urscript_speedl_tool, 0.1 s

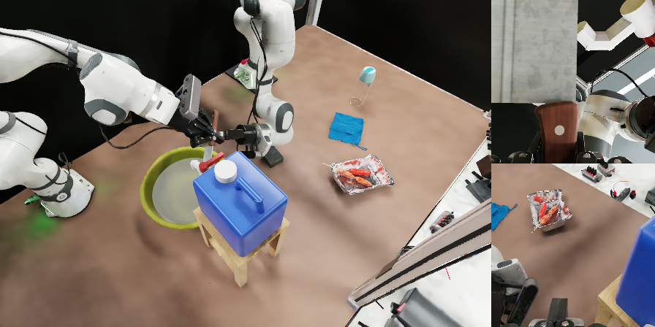R -77 607 499, 70 71 2, -1 4 -100, 1. L -115 715 608, -80 -46 -38, 59 -65 -47, 28. Camera 1004, 0 82 57, 100 0 0

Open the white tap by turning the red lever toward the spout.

speedl(in_tool([0.010, 0.053, 0.009, -0.11, 0.04, 0.05]), a=5) # right
rq_move(255) # right
speedl(in_tool([0.022, 0.008, 0.066, -0.29, 0.11, -0.16]), a=5) # left
rq_move(255) # left
